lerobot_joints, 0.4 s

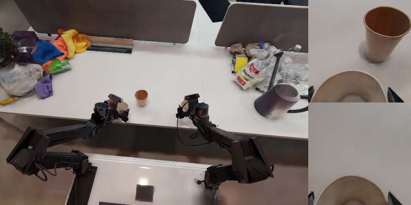R joints 18 80 28 24 -1 -1, 364 -181 83, 81 28 -52, 33 -94 1, 76. L joints -22 72 19 24 2 2, 319 168 82, 79 -36 -50, -41 -91 1, 76. Camera -124 -31 871, 53 3 -85, 9 -100 2
{"right_j1.pos": 17.9, "right_j2.pos": 80.2, "right_j3.pos": 27.5, "right_j4.pos": 23.5, "right_j5.pos": -0.6, "right_j6.pos": -1.0, "right_grip.pos": 87, "left_j1.pos": -21.5, "left_j2.pos": 72.0, "left_j3.pos": 19.3, "left_j4.pos": 24.2, "left_j5.pos": 1.6, "left_j6.pos": 2.2, "left_grip.pos": 87}

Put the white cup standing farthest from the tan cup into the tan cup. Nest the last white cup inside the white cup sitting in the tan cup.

{"right_j1.pos": 17.8, "right_j2.pos": 80.0, "right_j3.pos": 27.3, "right_j4.pos": 23.2, "right_j5.pos": -0.8, "right_j6.pos": -0.9, "right_grip.pos": 80, "left_j1.pos": -21.3, "left_j2.pos": 71.9, "left_j3.pos": 19.3, "left_j4.pos": 23.7, "left_j5.pos": 1.8, "left_j6.pos": 2.2, "left_grip.pos": 79}
